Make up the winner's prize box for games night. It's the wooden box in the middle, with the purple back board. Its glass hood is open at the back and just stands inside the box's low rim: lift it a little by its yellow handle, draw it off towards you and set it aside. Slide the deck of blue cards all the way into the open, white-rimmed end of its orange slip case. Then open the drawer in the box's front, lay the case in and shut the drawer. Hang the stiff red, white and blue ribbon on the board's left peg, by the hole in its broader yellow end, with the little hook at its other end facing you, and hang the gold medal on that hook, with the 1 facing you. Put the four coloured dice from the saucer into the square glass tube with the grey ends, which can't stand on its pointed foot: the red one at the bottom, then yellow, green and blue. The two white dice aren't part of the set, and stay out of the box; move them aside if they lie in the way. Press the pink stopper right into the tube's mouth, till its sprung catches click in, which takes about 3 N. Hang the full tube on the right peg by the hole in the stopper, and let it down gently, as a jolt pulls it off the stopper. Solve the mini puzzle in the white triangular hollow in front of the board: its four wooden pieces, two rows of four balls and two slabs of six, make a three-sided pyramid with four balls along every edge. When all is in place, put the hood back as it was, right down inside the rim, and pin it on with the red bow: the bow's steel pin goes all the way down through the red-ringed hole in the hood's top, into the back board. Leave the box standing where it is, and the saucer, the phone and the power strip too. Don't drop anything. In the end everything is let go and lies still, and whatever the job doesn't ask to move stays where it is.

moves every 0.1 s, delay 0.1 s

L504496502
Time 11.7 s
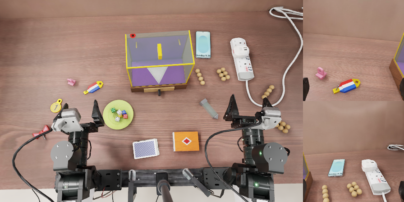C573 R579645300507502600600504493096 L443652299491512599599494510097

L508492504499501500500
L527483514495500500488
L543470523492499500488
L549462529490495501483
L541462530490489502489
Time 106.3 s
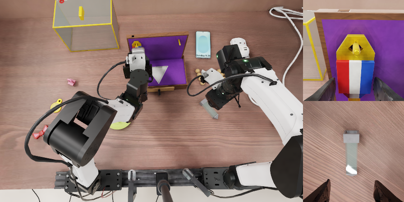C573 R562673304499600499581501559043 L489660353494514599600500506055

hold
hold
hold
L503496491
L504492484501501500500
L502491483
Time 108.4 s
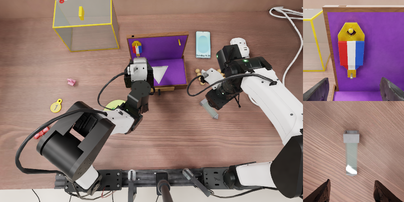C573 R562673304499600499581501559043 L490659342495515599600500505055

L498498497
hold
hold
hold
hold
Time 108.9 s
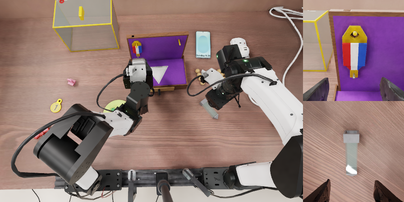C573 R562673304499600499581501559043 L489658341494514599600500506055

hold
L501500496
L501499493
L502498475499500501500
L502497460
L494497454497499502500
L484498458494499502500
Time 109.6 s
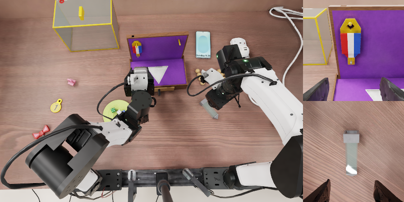C573 R562673304499600499581501559043 L491658329497517598600503503055

L457504471485500502500
L437509482477503501500
L432503493475507498505
L443497499476512495505
L451508498471518496500
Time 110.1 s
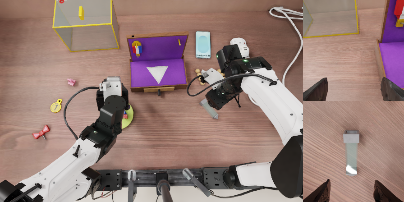C573 R562673304499600499581501559043 L460664317488551585599513507059

L455513499469522496500
L453513498469524497500
L452510498471526497500
L447506501475526498506
L442506503477525500506
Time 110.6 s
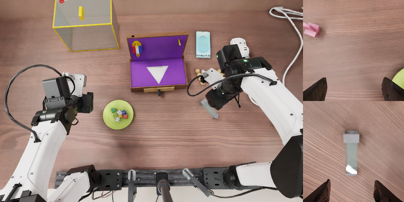C573 R562673304499600499581501559043 L432674310499589546599506490062

L436510501476524502500
L429514499474523504500
L432521497475522504500
L436528493476520505500
L455529496485516506500
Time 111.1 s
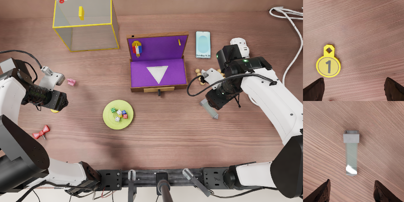C573 R562673304499600499581501559043 L407681307505600506595497468064

L469527501493512507500
L483516503498508504500
L489510502499505502500
L493508500
L494507501
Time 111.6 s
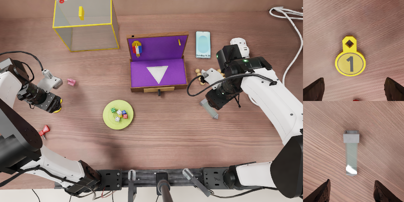C573 R562673304499600499581501559043 L401686307499600500591501459064

L495508501
L495508501
L496506501
L497502502
L498499504
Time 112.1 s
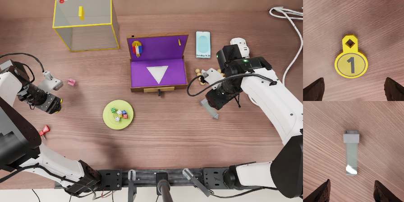C573 R562673304499600499581501559043 L400688306500600498591499458064

L498498504
L499499503
hold
hold
hold
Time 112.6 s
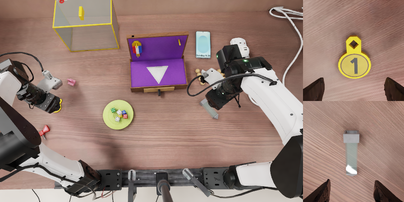C573 R562673304499600499581501559043 L400688307500600499591500458064

L501503500501499499500
L501507501501498499500
L502512499501497499500
L504515497500496499500
L506515493499496498500
L508516490498496497500
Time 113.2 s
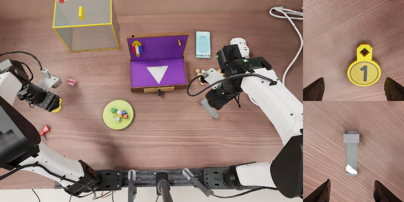C573 R562673304499600499581501559043 L398690309497600503591504459064

L508516490497497497500
L509515490497497497500
L508516490497498498500
L508514490497498498500
L508511490497498498500
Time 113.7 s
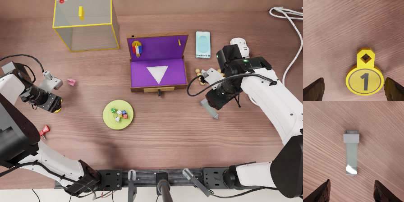C573 R562673304499600499581501559043 L398694309497600504592504460064

L508508490497498498500
L508507491497498498500
L508506491497499498500
L508506491497499498500
L506505493
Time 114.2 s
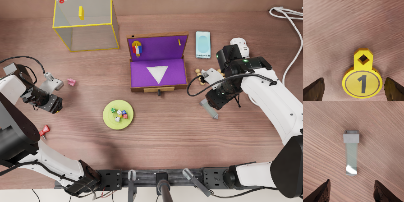C573 R562673304499600499581501559043 L399695308498600502592502461064

L504503496
L502501498
hold
hold
hold
L501500499500500500471
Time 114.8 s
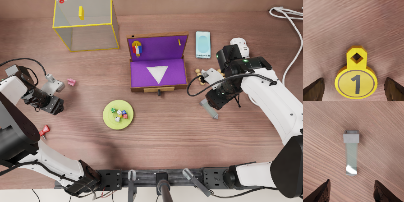C573 R562673304499600499581501559043 L399696307499600501592502462064

L501500499500500500471
L500500500500500500486
L500499500500500500493
L500499500500500500493
L500499500500500500493
L495484506503500502490
L491469512507500504490
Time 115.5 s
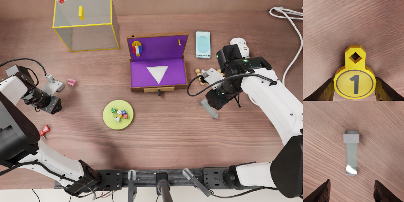C573 R562673304499600499581501559043 L399696307499600501592501462043

L498455516509501504490
L505442522511502505490
L526441525517499502490
L547446526522497499490
L564455524527494495490
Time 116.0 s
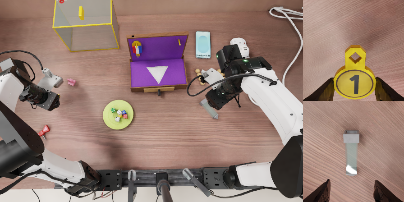C573 R562673304499600499581501559043 L407681310498599510592506462043

L569462524530492493490
L573472525533489490490
L576478524535488488490
L577485521535486486490
L576488518534485484490
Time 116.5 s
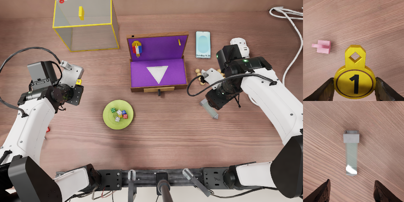C573 R562673304499600499581501559043 L433672320501585552595517472043

L572498515530483484490
L567507513527481486490
L560506513525480488490
L553505513524479489490
L552490520524479491490
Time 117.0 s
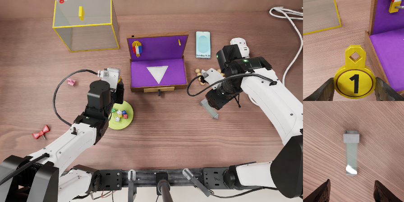C573 R562673304499600499581501559043 L474670329510546588599506486043

L554479526523479491490
L540476531520481494490
L527475534518483494490
L500494528509486498490
L487509523503490501490
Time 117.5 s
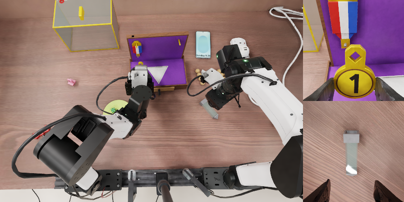C573 R562673304499600499581501559043 L492669338500528596600500500043

L488505516502494501490
L492496513503495500490
L499487510504497499490
L501486510505498498490
L500487509504498499490
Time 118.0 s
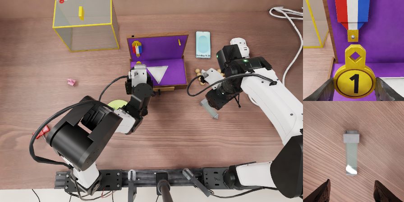C573 R562673304499600499581501559043 L490674340495529596600502504043

L500487509504498499490
L499490507503498499490
L498493504
L498496502
L499497501
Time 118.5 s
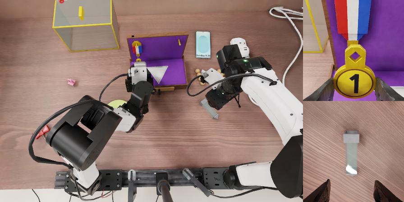C573 R562673304499600499581501559043 L490672342494527596600500506043

L500497501
L500498501
L501498500
L500498500
hold
L500500502
L500502505
L500502505
L500506505
L500511505
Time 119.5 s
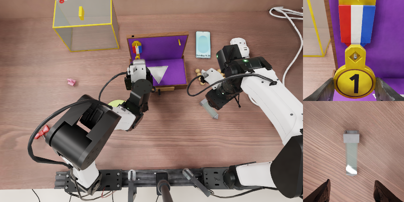C573 R562673304499600499581501559043 L489669344493524597600499507043

L501511505
L502510503
L504509502
L504509501
L503509501
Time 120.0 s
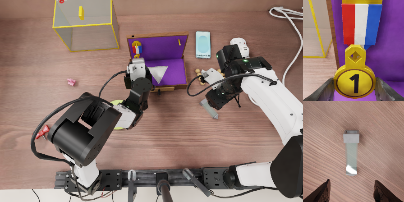C573 R562673304499600499581501559043 L488670346492524597600500509043

L503509500
L503508500
L504508500
L504508500
L503507499
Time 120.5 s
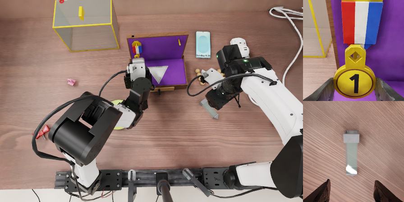C573 R562673304499600499581501559043 L488671346492525597600500508043

L502505499
L501502499
hold
hold
hold
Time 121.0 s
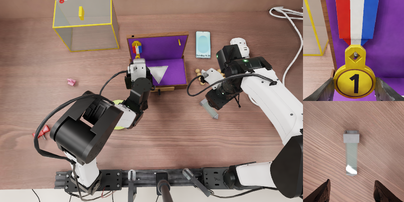C573 R562673304499600499581501559043 L489672346494526596600500507043

L504501498
L509502496500501501490
L508502497
L504502500
L501500503
L499500505501499500490
L498500506
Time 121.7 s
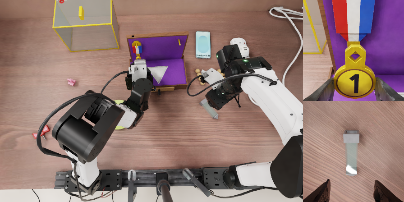C573 R562673304499600499581501559043 L490674346494526596600501506043

L499500506
L498501507
L499500505
L500500503
L501499502
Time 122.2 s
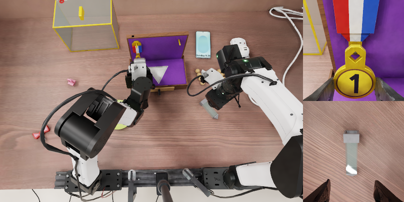C573 R562673304499600499581501559043 L489674347493526596600501507043

L501499502
L500498502
L500498501
hold
hold
hold
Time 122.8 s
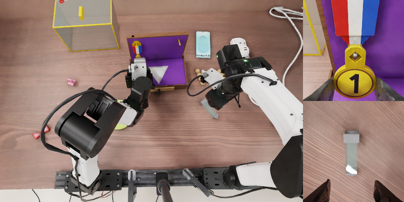C573 R562673304499600499581501559043 L489674348493526596600501507043

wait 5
L500501503
L500503505
L500504506
L500506503
L500504501
L500503500
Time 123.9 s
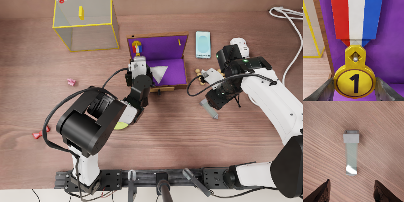C573 R562673304499600499581501559043 L489674350493525597600501507043

L501503499
L500503499
L500503499
L500503499
L500503499
L500502499
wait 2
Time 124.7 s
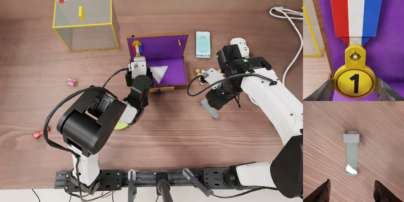C573 R562673304499600499581501559043 L489675350493525597600501507043

hold
L500501500500500500523
L500501500500500500523
L500501500500500500514
hold
hold
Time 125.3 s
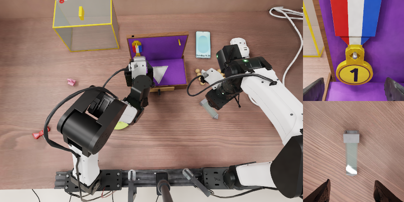C573 R562673304499600499581501559043 L489675350493525597600501507064

hold
L503494491
L505488483501501499500
L502488479
L503486479
L500486483
L499488485
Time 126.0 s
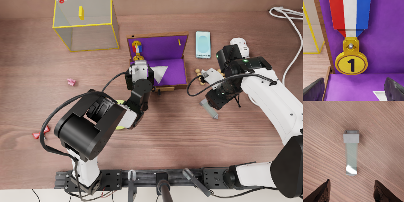C573 R562673304499600499581501559043 L490674345495526597600502504064

L498489488502498498500
L498492488
L498494488501498499500
L498495488500497499500
L498493490501497498500
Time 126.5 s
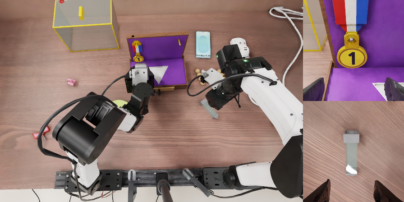C573 R562673304499600499581501559043 L490675342495526596600502505064

L497492492501498498500
L497492493501498498500
L498491494
L498492495
L498492494
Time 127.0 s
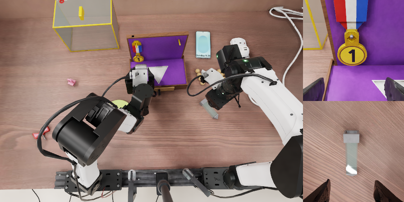C573 R562673304499600499581501559043 L490674341494526596600502505064

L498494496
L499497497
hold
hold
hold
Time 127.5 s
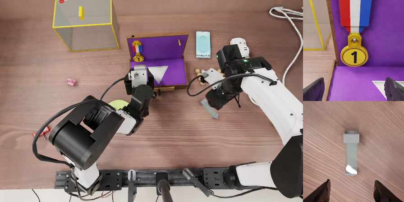C573 R562673304499600499581501559043 L490673340493526596600500507064

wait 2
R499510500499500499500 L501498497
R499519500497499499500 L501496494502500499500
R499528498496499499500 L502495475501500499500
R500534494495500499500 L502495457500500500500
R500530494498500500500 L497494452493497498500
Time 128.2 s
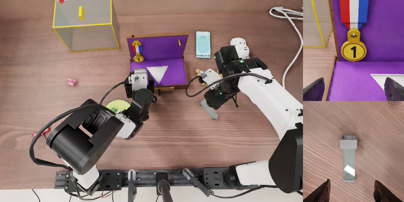C573 R562678305499600498580502559043 L491672332495526596600501505064

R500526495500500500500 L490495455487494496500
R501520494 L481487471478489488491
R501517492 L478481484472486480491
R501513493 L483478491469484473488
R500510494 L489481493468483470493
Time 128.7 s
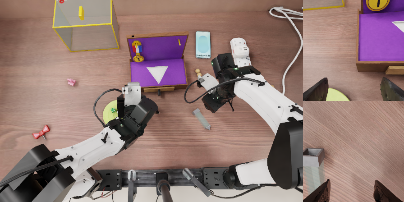C573 R562684305499600500580501560043 L479672314483564575598509515052

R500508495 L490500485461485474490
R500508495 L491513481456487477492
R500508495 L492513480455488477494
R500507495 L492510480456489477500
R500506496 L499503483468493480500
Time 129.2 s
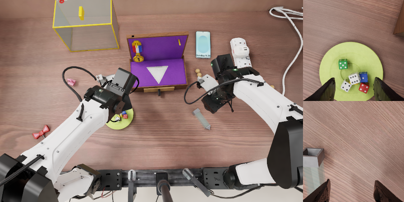C573 R562686304499600499580501560043 L466674301486598517593507536041

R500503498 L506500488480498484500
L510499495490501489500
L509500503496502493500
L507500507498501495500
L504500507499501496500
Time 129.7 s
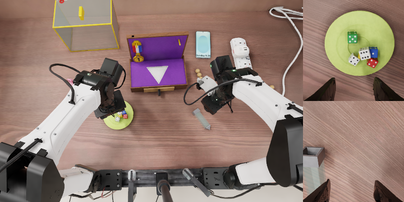C573 R562686304499600498580502559043 L466674297496600501593503538041

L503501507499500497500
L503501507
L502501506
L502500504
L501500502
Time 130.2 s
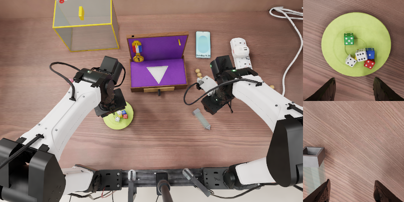C573 R562686304499600498580502559043 L467674298498600500593502538041

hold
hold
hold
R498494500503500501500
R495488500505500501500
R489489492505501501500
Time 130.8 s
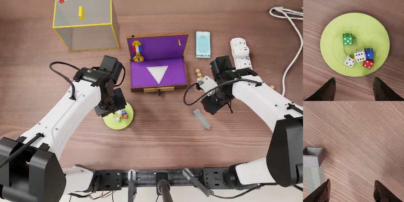C573 R561687303499600498580502560043 L467674298499600499593501538041

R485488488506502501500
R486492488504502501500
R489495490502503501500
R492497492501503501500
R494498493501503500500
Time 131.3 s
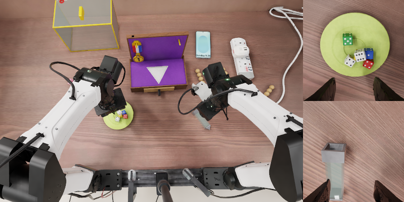C573 R556686297499600499580501560043 L467674298499600499593502538041

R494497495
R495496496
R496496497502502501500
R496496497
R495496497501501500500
